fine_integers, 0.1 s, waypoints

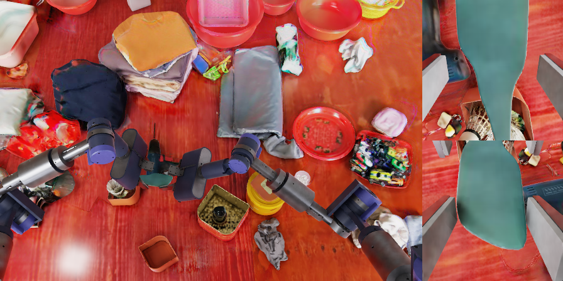R 434 119 164, 15 71 -69, 98 -22 -1, 47. L 445 180 171, -4 -23 -97, -98 20 0, 60. Camera -20 -24 1284, 47 0 -88, -3 -100 -1
43376,11873,16418,-19528,-15628,-8302,4662,44493,17960,17080,18710,-22810,2313,5977

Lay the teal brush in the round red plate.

43382,11874,16437,-19502,-15596,-8316,4152,45546,19932,19080,18743,-22773,2347,6018
